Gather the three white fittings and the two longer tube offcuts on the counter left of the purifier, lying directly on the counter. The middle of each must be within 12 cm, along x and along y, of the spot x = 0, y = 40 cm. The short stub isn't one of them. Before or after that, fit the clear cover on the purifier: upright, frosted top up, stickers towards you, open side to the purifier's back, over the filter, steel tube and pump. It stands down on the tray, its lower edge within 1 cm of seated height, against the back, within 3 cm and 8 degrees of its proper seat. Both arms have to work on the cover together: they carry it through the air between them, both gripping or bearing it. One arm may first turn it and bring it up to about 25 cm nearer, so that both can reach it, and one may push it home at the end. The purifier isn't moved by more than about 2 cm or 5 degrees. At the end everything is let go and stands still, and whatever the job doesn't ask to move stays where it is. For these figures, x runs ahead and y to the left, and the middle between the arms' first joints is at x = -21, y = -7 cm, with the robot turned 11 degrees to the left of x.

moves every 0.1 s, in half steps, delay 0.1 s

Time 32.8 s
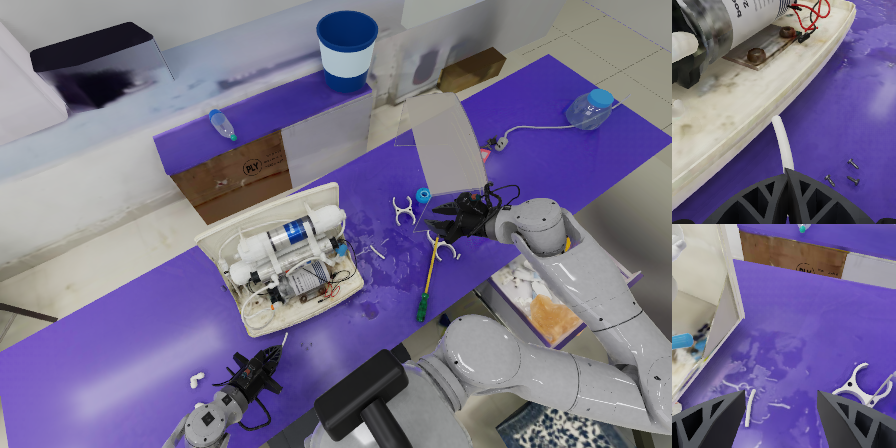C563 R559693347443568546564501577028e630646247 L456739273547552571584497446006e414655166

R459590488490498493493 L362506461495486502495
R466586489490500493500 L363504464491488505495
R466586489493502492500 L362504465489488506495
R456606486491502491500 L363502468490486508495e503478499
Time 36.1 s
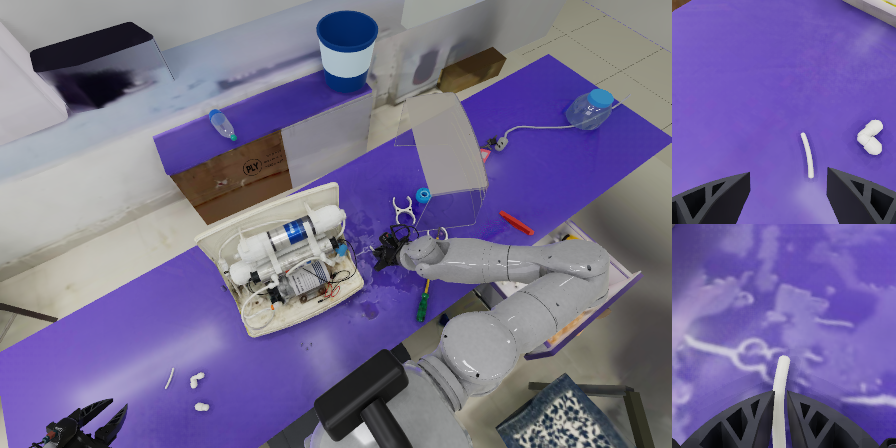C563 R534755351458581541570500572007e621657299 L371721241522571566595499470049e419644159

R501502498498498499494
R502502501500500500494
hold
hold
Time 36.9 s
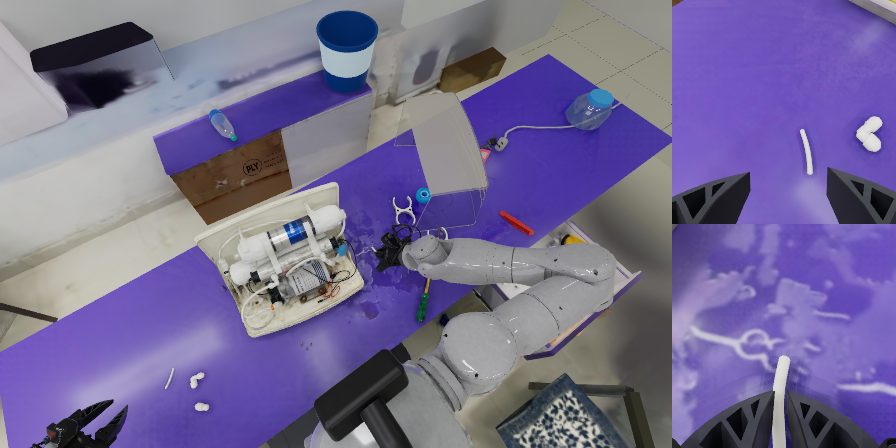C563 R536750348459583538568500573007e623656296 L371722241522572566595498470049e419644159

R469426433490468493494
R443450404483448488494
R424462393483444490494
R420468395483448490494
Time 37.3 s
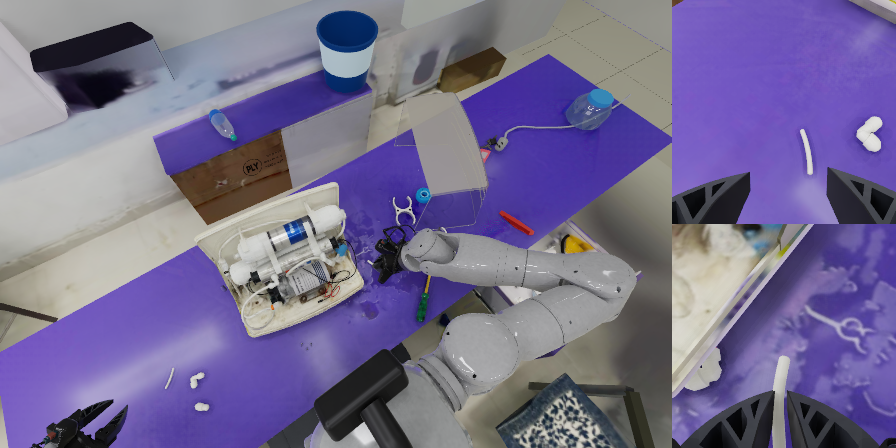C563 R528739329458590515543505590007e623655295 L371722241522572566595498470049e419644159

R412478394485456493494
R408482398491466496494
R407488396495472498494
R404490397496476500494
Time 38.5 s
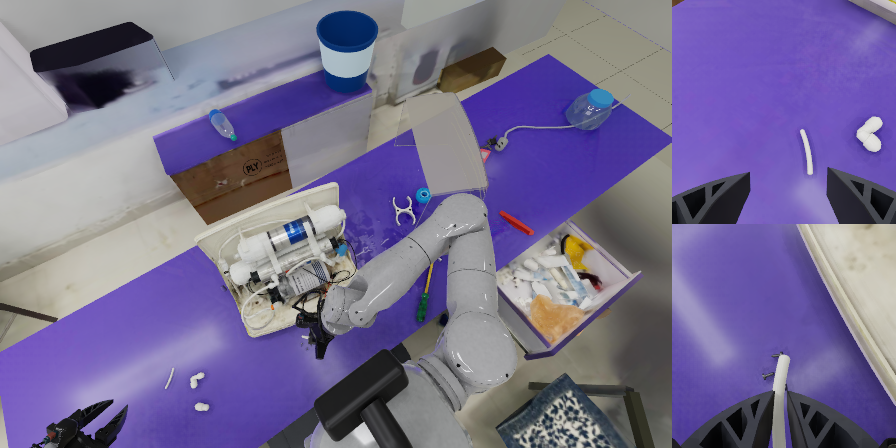C563 R482737279461592490507513599007e567665331 L371722241522572566595498470049e419644159

R398502405501484507494
R396502406500484509494
R394504410502482510494
R391504411504480511494
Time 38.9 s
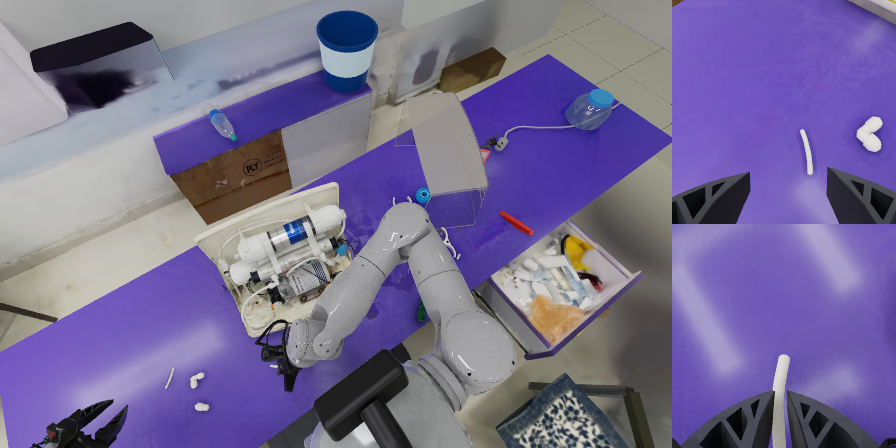C563 R458738258458590487494511599007e536670326 L371722241522572566595498470049e419644159

R390506414503476512494
R389506416502474514494
R390508423504474515494
R389510425505472518494
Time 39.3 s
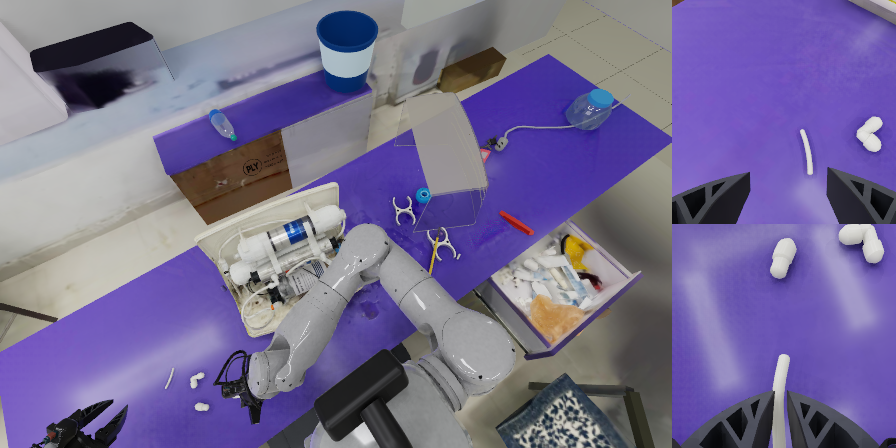C563 R438739243453586482477508597007e517673316 L371722241522572566595498470049e419644159

R392518429504472515494
R397524431505474513494
R432546456504484511494
R468568479502494505494
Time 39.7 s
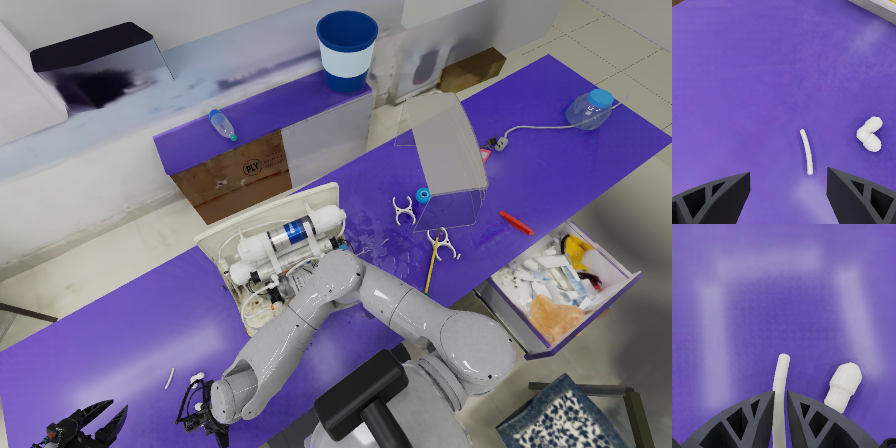C563 R417744230448581475458501591007e504674302 L371722241522572566595498470049e419644159

R492558494
R497532497
R497512497499500502515
R499502497500500500515e509522500
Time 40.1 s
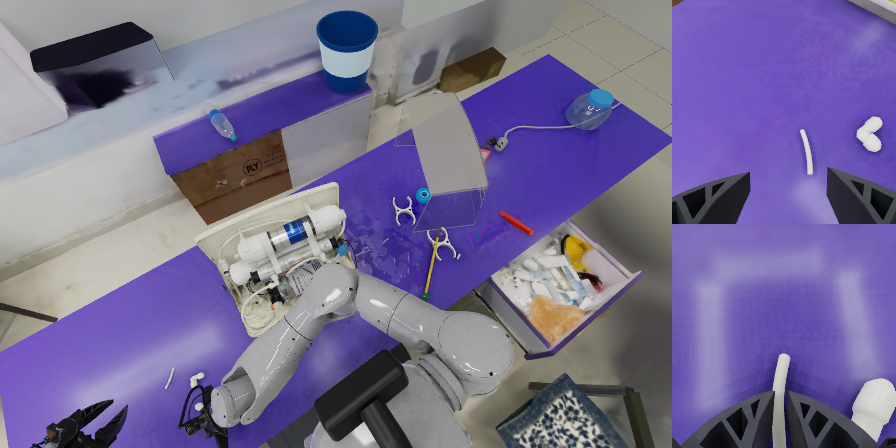C563 R415754228447581475457500590008e502678297 L371722241522572566595498470049e419644159

R499498497498498499511e509520500
R497496497
R497496501
R498496499
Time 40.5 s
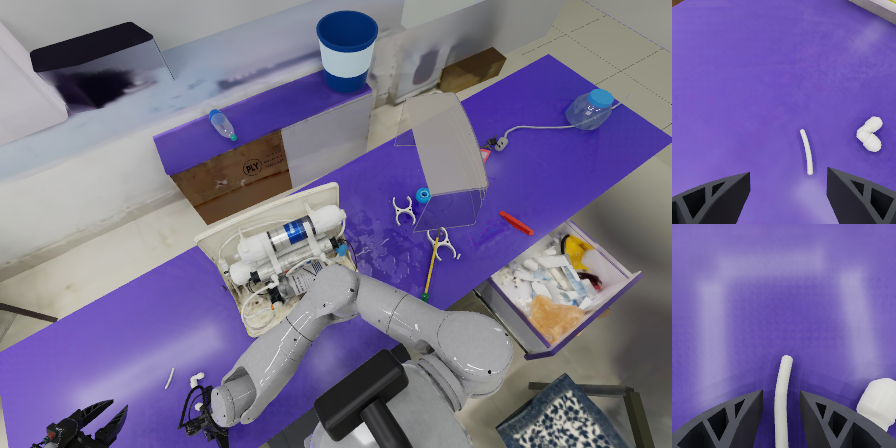C563 R415754228448581474456500590021e503680297 L371722241522572566595498470049e419644159

hold
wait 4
R500486500
R500470500
R513442510
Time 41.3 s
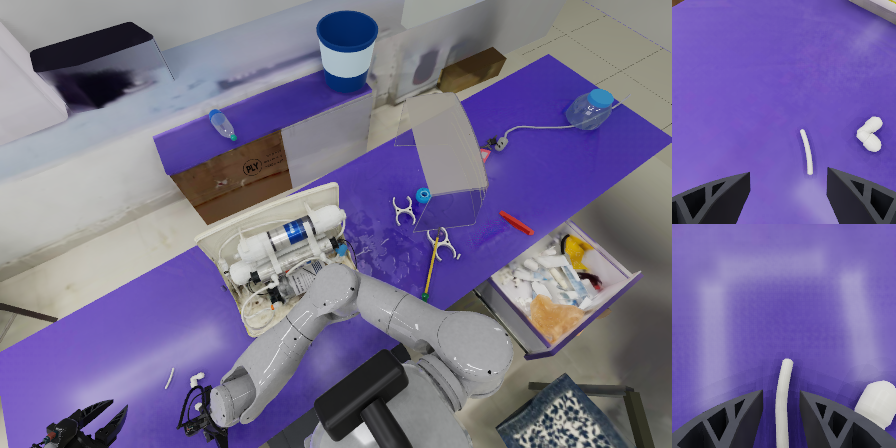C563 R415751228448581474456500590021e504679299 L371722241522572566595498470049e419644159

R528422521
R562448548500500504507
R594482569500498504507
R612504582500498500509
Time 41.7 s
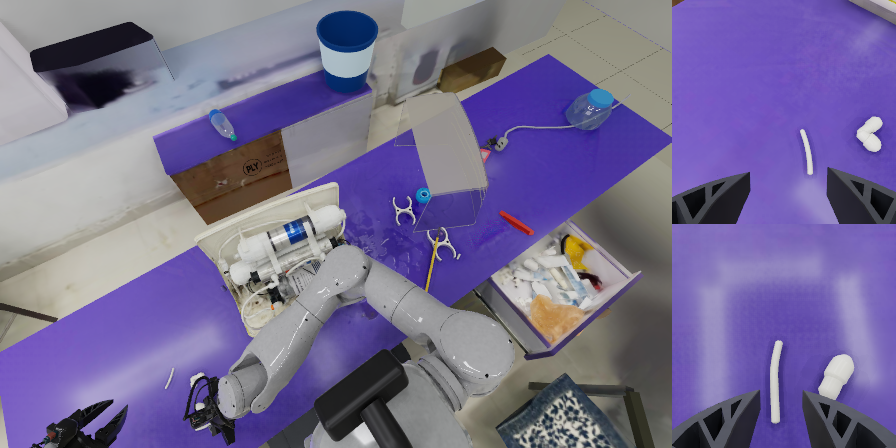C563 R427741236447580474455500589027e513675310 L371722241522572566595498470049e419644159

R609504583500500500506
R610506581502500501508
R611504579501498503506
R614504578499498502508
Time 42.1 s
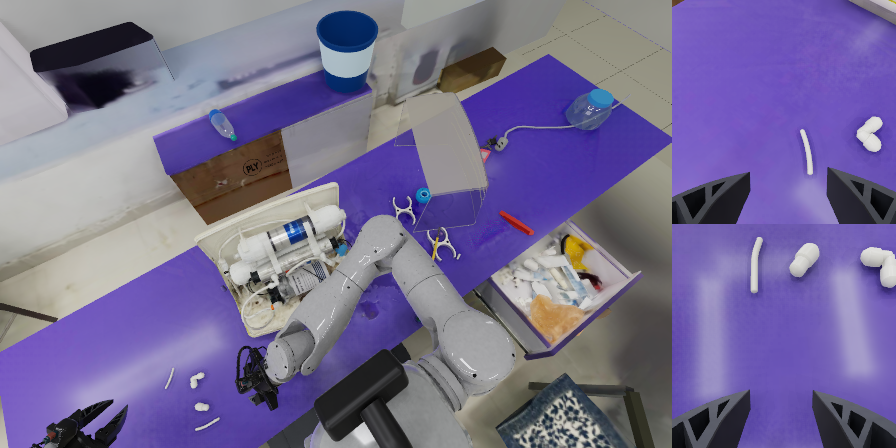C563 R449742253445579473454499589037e536671326 L371722241522572566595498470049e419644159

R614506583500502500506
R613506580497504501507
R614504578497504503505
R616506579497506503506
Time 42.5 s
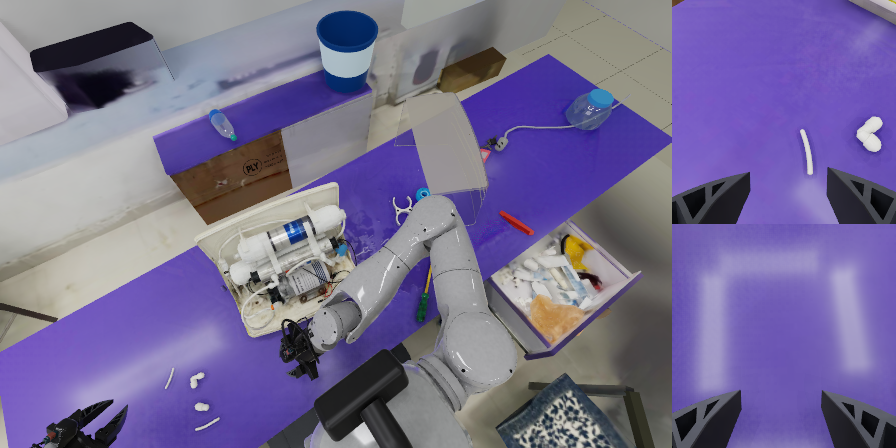C563 R472742269443578472454499589046e567664330 L371722241522572566595498470049e419644159

R616506577494506504500
R618506574491510505500
R618506574490514507500
R607506564488514508500
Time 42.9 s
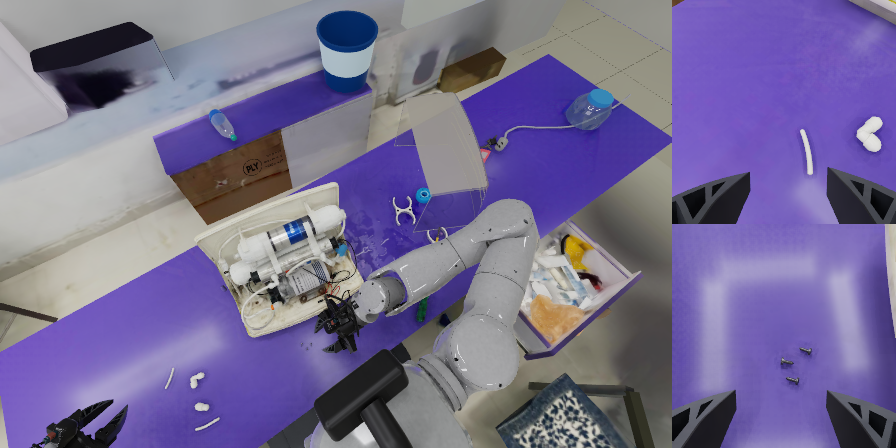C563 R496743283439573469457501590049e600659318 L371722241522572566595498470049e419644159

R598506560488516508500
R580506552490516507500
R566506543490514507500
R574506556490512508500
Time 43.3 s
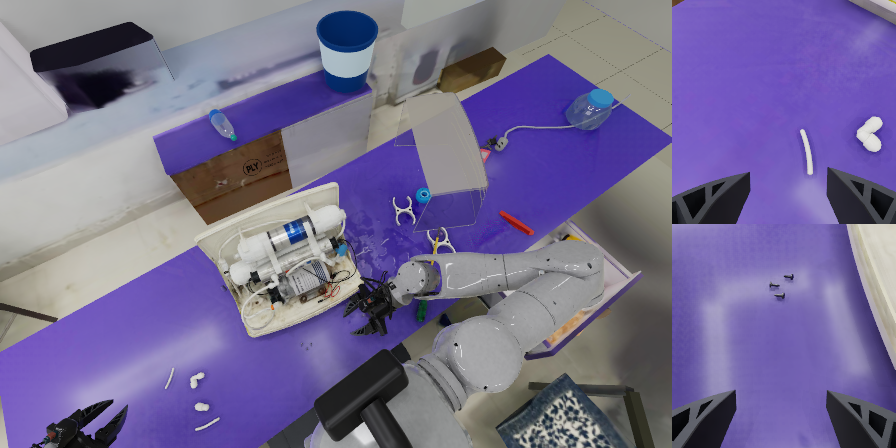C563 R512743291433567469463506593049e621659298 L371722241522572566595498470049e419644159

R588508573491516511500
R576514603497514512500
R559516621499510511500e490496522
R523514623507502508500
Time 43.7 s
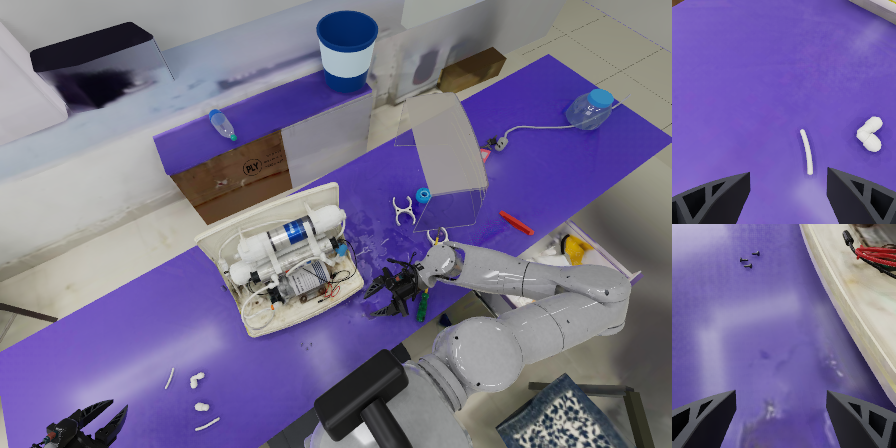C563 R527744311424557471470508595049e625660290 L371722241522572566595498470049e419644159

R494516609511498505500
R481510575509496504500
R485510546508496502500
R493504521
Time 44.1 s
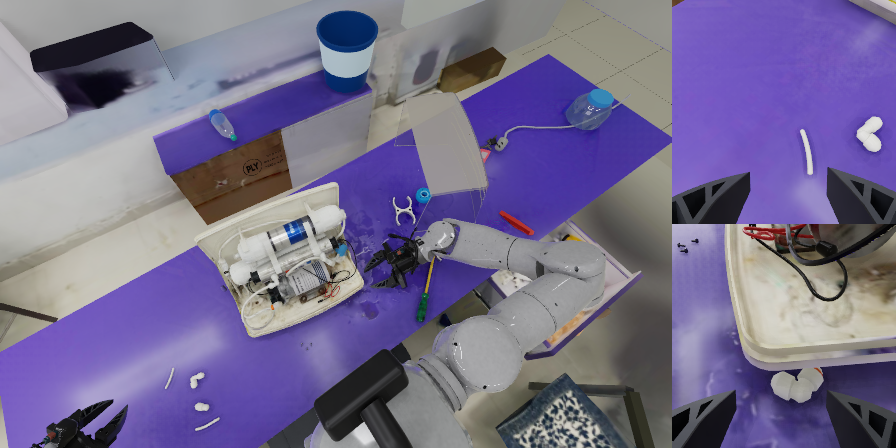C563 R526747327422557473468500595049e620659300 L371722241522572566595498470049e419644159

R497502507
hold
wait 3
R490506498500496500500
R481514494500492500500
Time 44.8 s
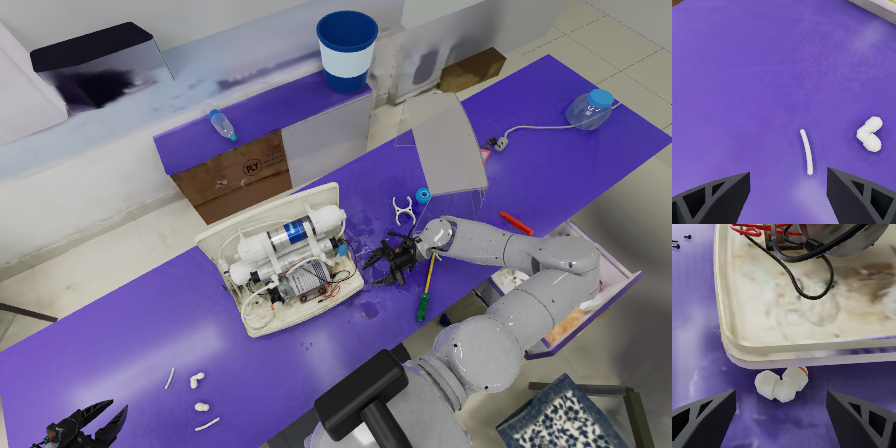C563 R525747328422557473467500594049e618659303 L371722241522572566595498470049e419644159

R470524489498486499506
R463530485499484497506
R466528487501490498500
R474522486
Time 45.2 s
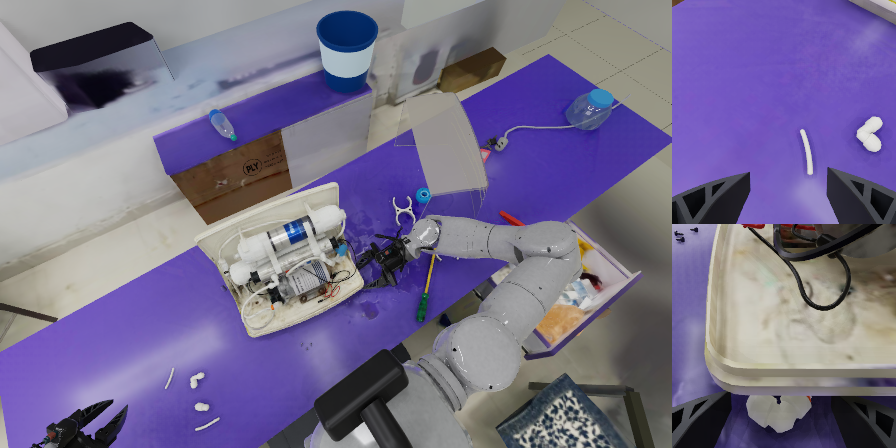C563 R517752326425557466459499591055e611659312 L371722241522572566595498470049e419644159

R485516489
R491510491
R495506496
hold
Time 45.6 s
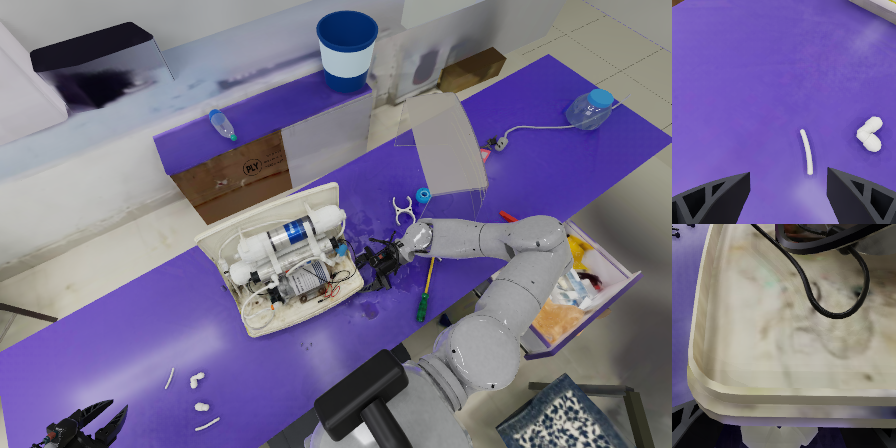C563 R515754325425557466458500591055e608659314 L371722241522572566595498470049e419644159

hold
hold
R501500498500500500487
R500500500500500500487
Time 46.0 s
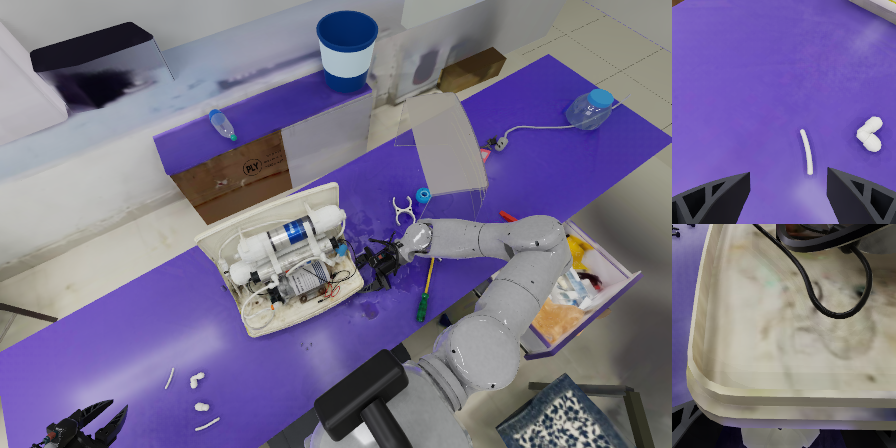C563 R515754325425557466458500591050e608659315 L371722241522572566595498470049e419644159

R500500500500500500484
R500500500500500500491
R500500500500500500495
hold
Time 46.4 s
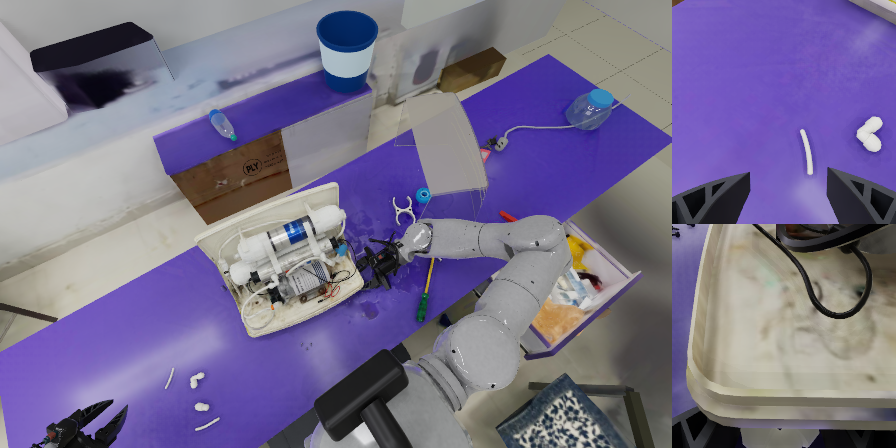C563 R515754325425557466458500591036e608659315 L371722241522572566595498470049e419644159

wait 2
R500500500500500500495
R500500500500500500505
R510494502
R521488503
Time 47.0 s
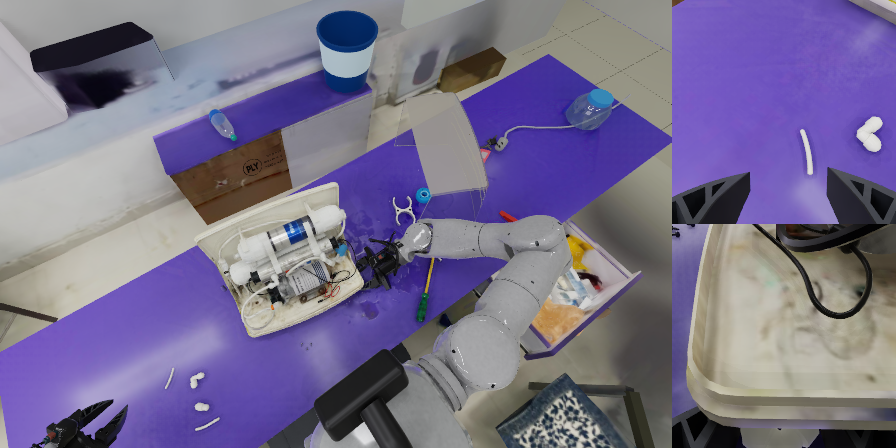C563 R516754324426557466458500591036e609659313 L371722241522572566595498470049e419644159

R533478495
R541470483
R534472483
R522476486
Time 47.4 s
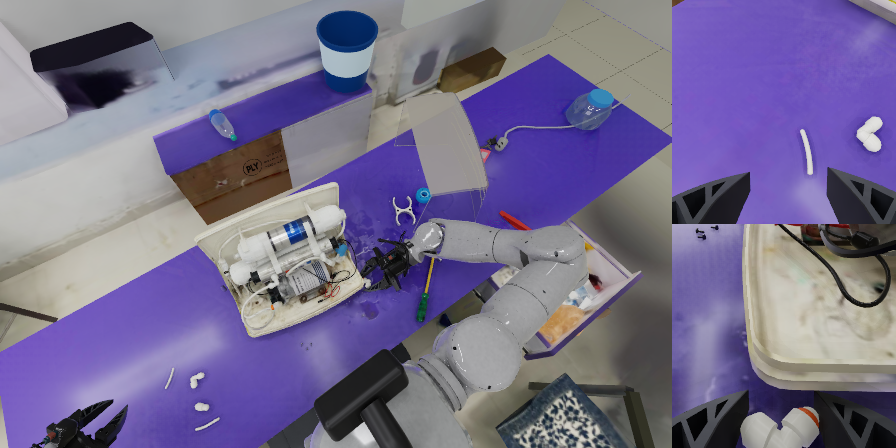C563 R523750322426558466458500591036e615659307 L371722241522572566595498470049e419644159

R510486493
R503494499
hold
hold
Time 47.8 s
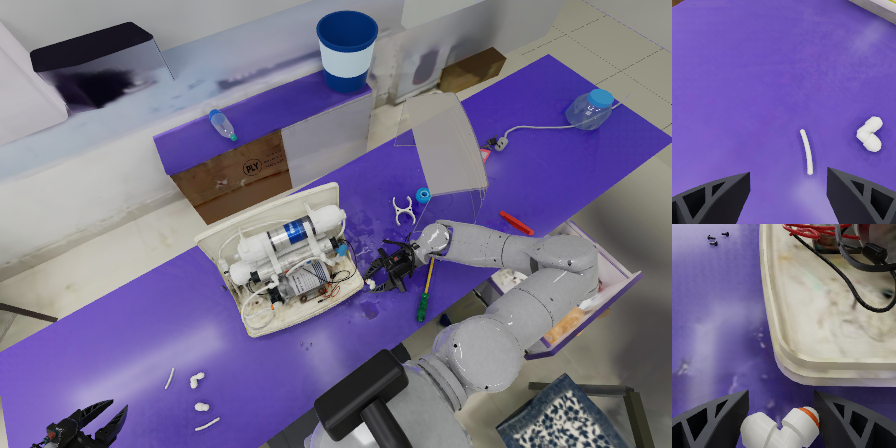C563 R525748321425557466458500591036e619659301 L371722241522572566595498470049e419644159

hold
R502492486
R504488471
R502476437
R502466409
R457468401499508506500
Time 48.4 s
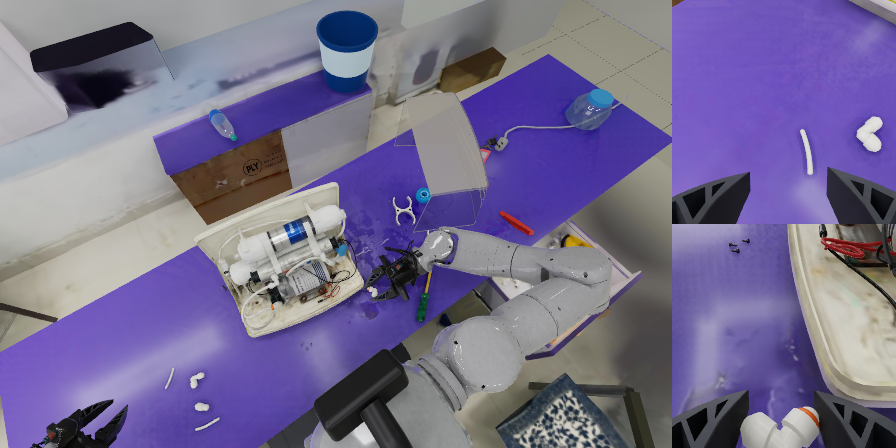C563 R526745311426558466458500591036e622659296 L371722241522572566595498470049e419644159

R415480406500512509500
R396488404500508509500
R388494407498508508500
R386498408498502505500
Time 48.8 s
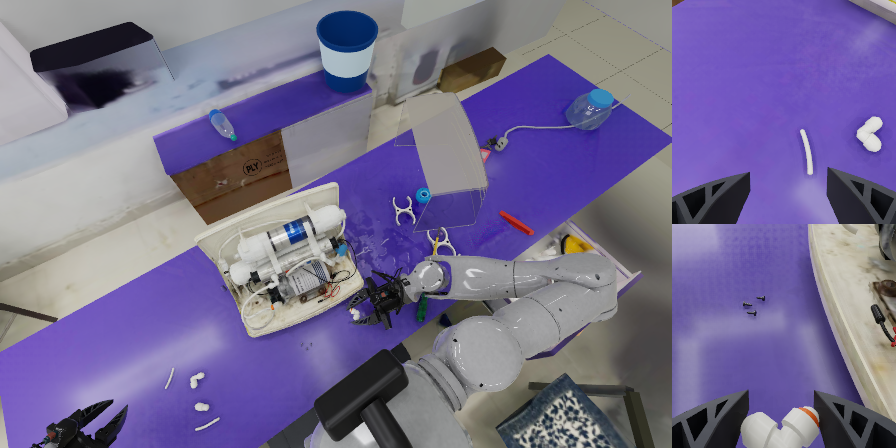C563 R505741293419553477469495595036e618660300 L371722241522572566595498470049e419644159

R389500405497496503500
R396502411497494503500
R401502413497490503500
R420502430499490502500
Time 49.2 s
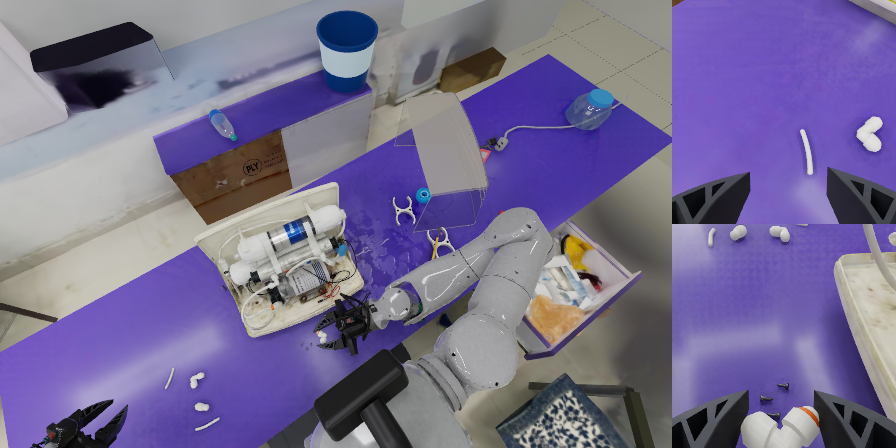C563 R483741277418551475469496595036e595663322 L371722241522572566595498470049e419644159

R434500448499492502500e413538531
R423502447497494501500e404546522
R405502439499494502500
R390500428500492500500
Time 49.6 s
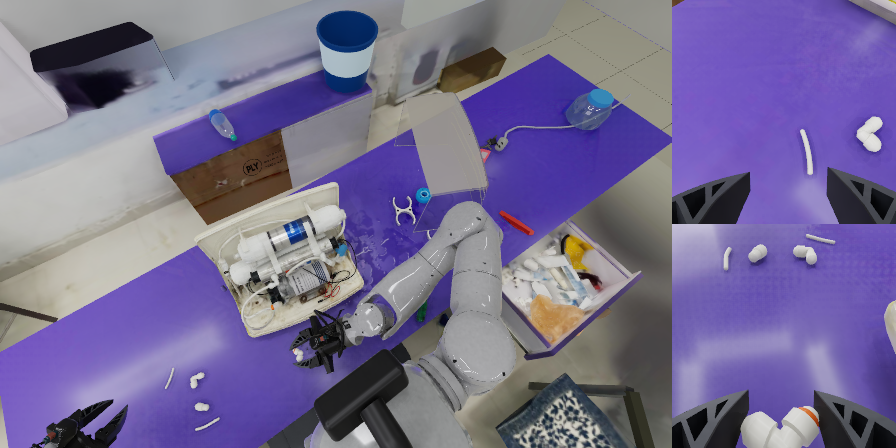C563 R466742266419551471465497594036e571671329 L371722241522572566595498470049e419644159

R381500424499492497500
R374496425501490498500
R376496426501490498500e372546461
R374498429502492496500e380542450
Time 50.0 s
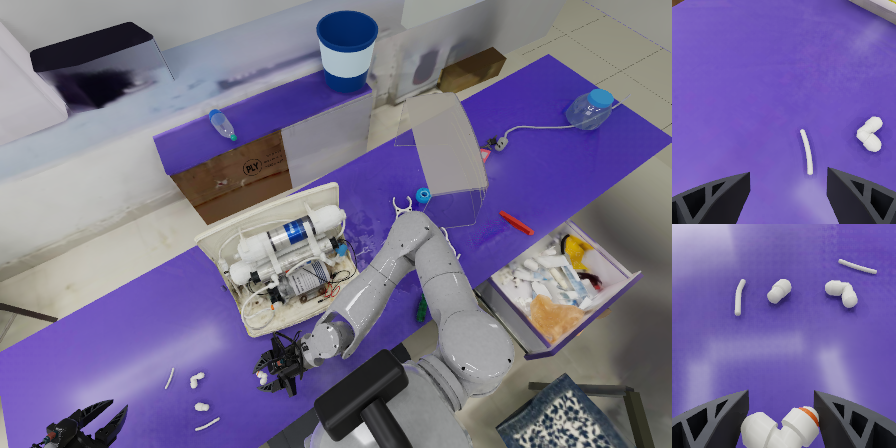C563 R442743251422554467459497591036e543679326 L371722241522572566595498470049e419644159

R374498429501494494500
R373496431501494494500
R374496429501494494500
R377502433502494492500
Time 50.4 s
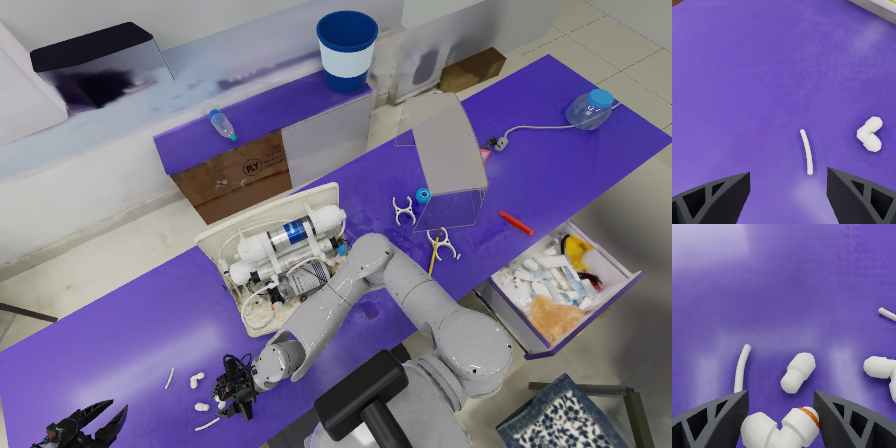C563 R416743237427558464455499589036e520683312 L371722241522572566595498470049e419644159

R379504434502494492500
R405530452502496496500
R435554468
R470556489e485532447
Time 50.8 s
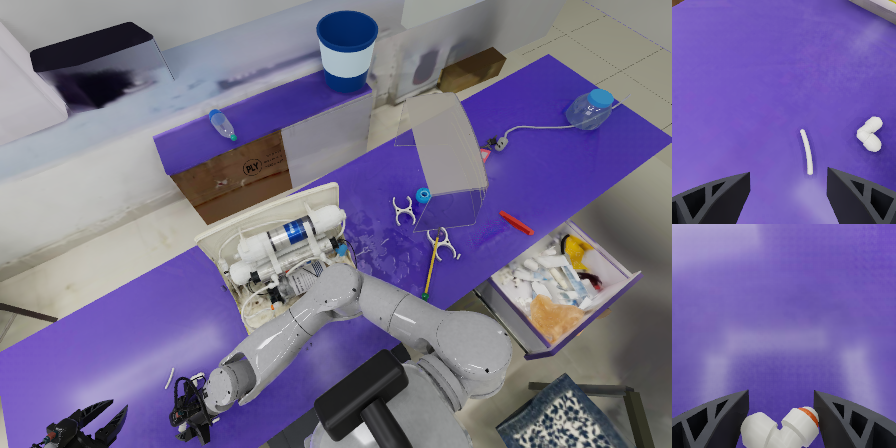C563 R397749227430561461452500588036e504684296 L371722241522572566595498470049e419644159

R489536495e498528471
R496518498499500497515
R499506497501500498515
R500502500500500500509
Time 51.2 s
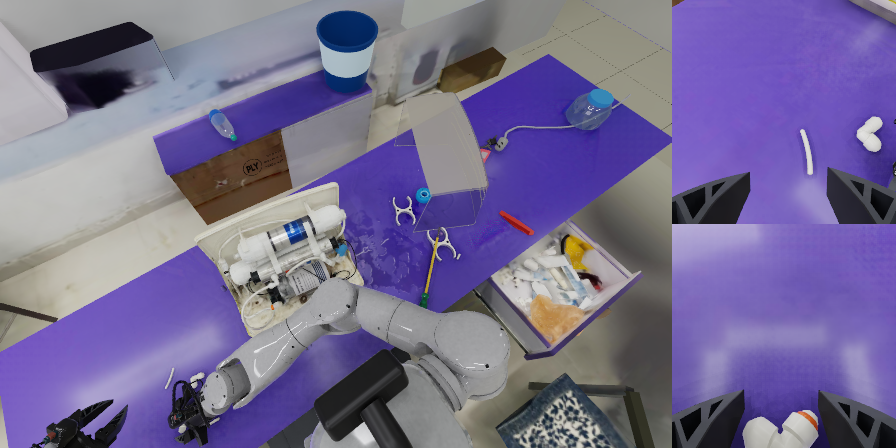C563 R395754227431562462452500588049e503688291 L371722241522572566595498470049e419644159

R501500498
hold
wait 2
R504486502
R505470502
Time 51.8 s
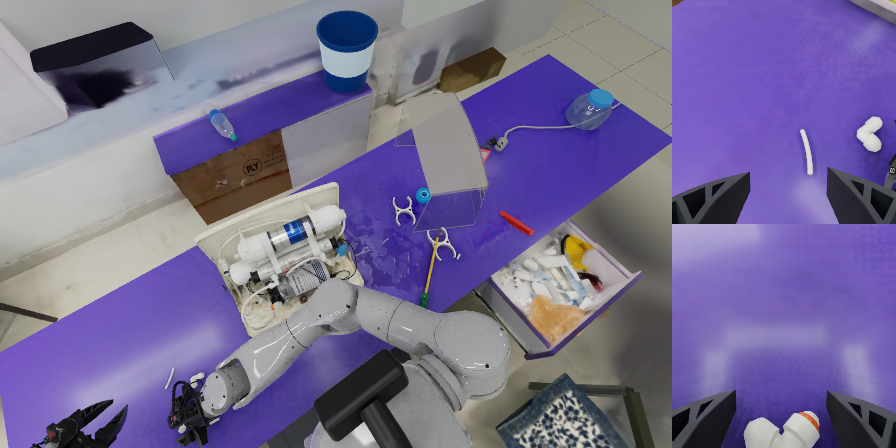C563 R396753226431562462451500587049e504687293 L371722241522572566595498470049e419644159

R517436510503498503500
R531410514506496505500
R570430530521486516500
R605462544535476529500e570478596
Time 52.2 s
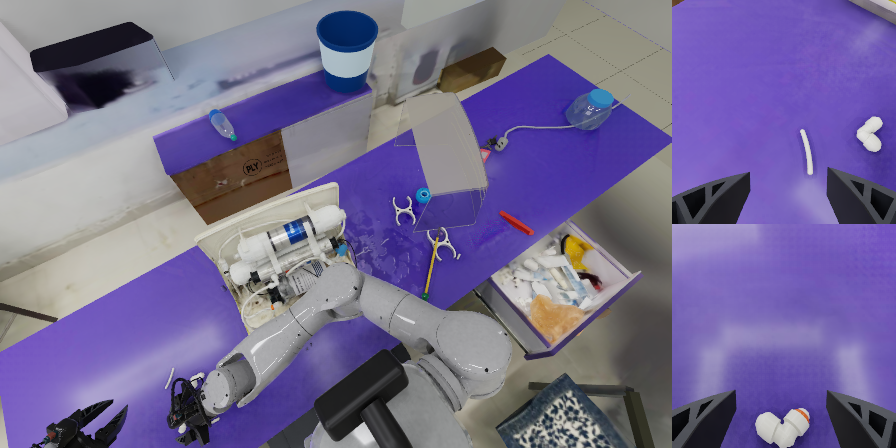C563 R403739230429560464448490585049e509682303 L371722241522572566595498470049e419644159

R627490554540472527500e584474596
R630494553539472526500
R627494558535472520496
R627496563533472511500
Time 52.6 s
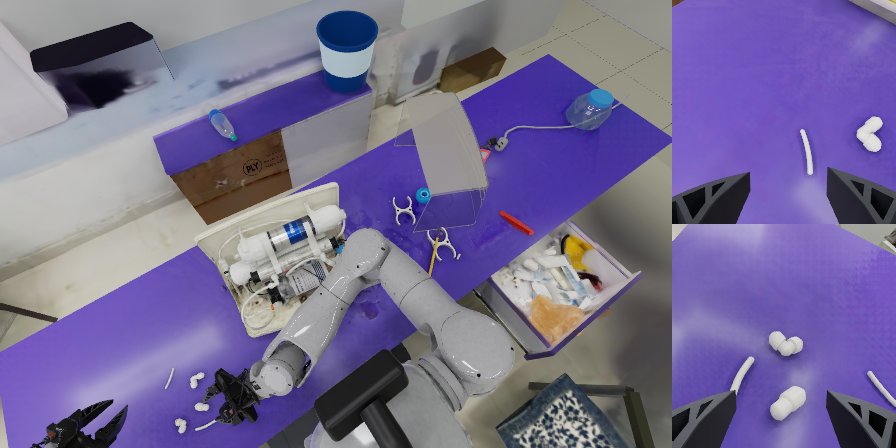C563 R429737241425556465437456565048e525672320 L371722241522572566595498470049e419644159

R621492571531472505500
R621492573526472501500
R617492576523474497500
R616492577525474494500e614418524
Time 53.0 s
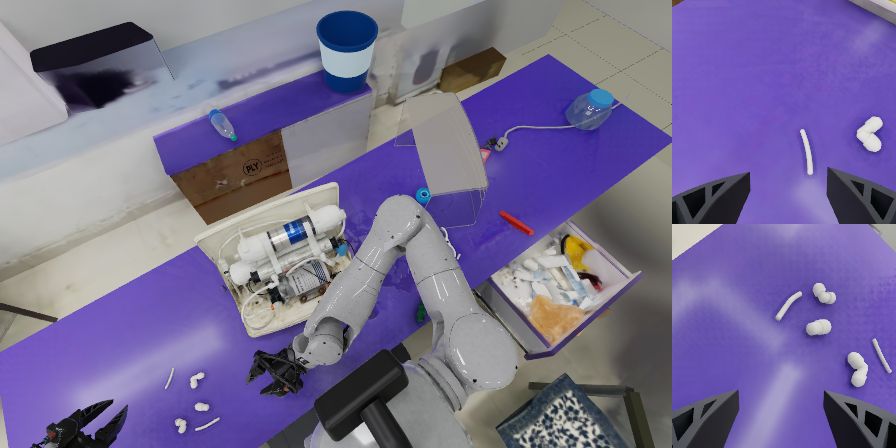C563 R451735253430560461428445543046e541657330 L371722241522572566595498470049e419644159

R613490580524474491500e621422509
R612488582520476489500
R611488584521476488500
R609488583521476488500
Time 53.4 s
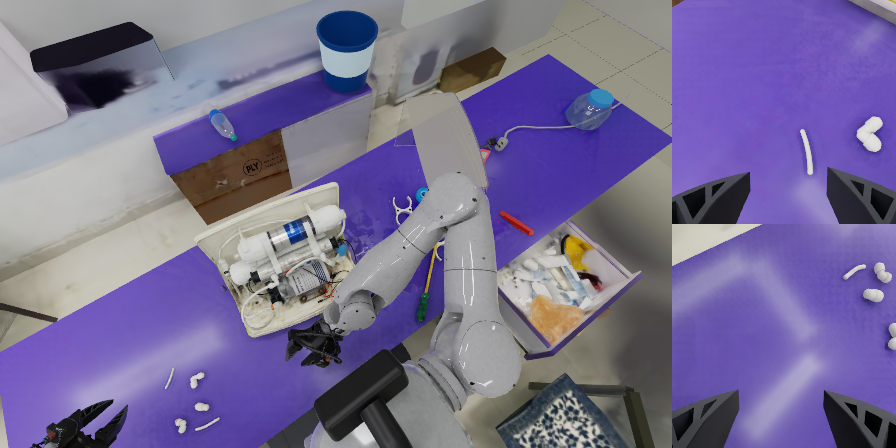C563 R476734268444572459418445517046e565641331 L371722241522572566595498470049e419644159

R607488584521476488500
R607488584519476487500e629490453
R606486586519478487500e628512446
R601484588521480488500
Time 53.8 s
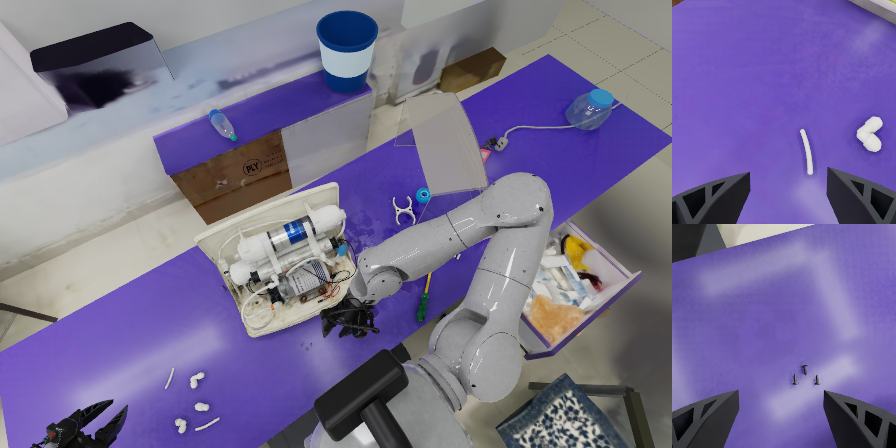C563 R503731287463584461411456488046e592634321 L371722241522572566595498470049e419643159

R596482592526476487500 L512496503500506504500
R590480596528474486500 L523494506500512509500
R579474606533474486500e566554456 L544488514501524518506
R571470614536474488500e554564463 L560486519503534523506
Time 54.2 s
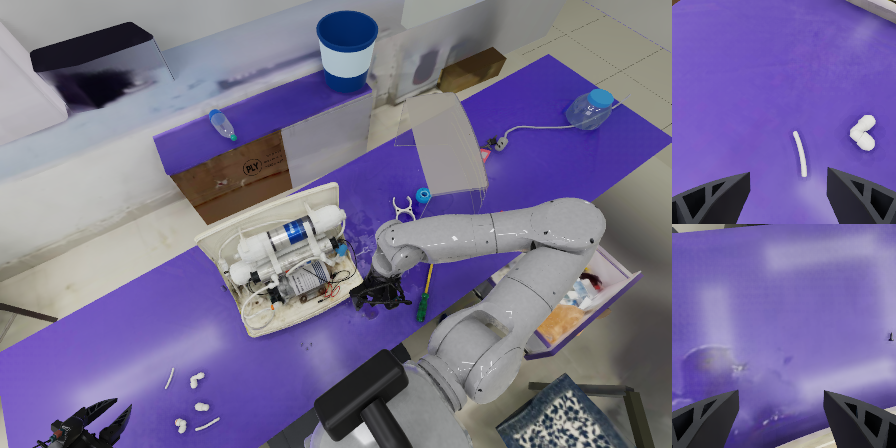C563 R524728307482595474412473461046e609639311 L376721242523574564592505461052e421642158

R553464621542474490500 L573482523504540524506
R543460623545472488500 L578482522504542524500
R532456627550472488500 L576482522503542521500
R521454633552472488500e498490499 L574484521502540519500
